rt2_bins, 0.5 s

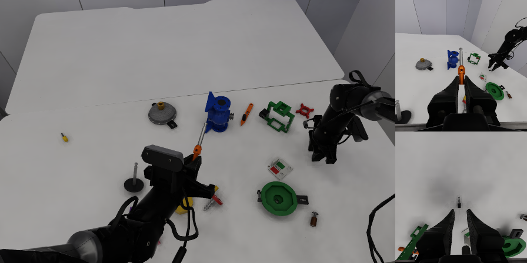R 396 -327 34, -2 0 -100, -99 14 2, 24. L 317 19 181, 79 -51 -35, -49 -86 17, 9. Camera 14 44 688, 60 -6 -80, -10 -99 0

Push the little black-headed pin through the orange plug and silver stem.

0 128 128 116 128 127 128 194 128 128 128 128 128 128 255
